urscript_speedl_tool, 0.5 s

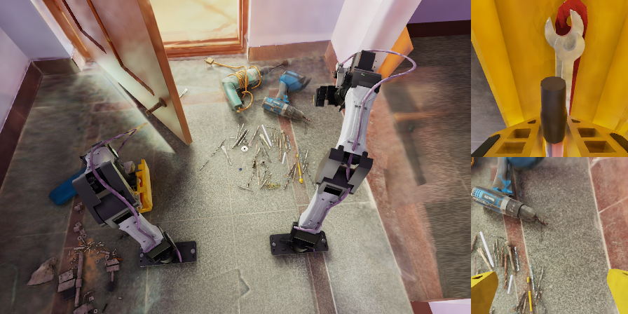R 334 702 589, 2 87 49, 100 1 -7, 94. L -401 917 337, 7 99 -15, 97 -3 25, 17. Camera 964, -1 88 47, 100 1 0

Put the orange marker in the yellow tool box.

speedl(in_tool([0.000, 0.000, 0.000, 0.00, 0.00, 0.00]), a=5) # right
rq_move(0) # right
speedl(in_tool([0.000, 0.007, 0.024, 0.01, -0.02, -0.01]), a=5) # left
rq_move(255) # left
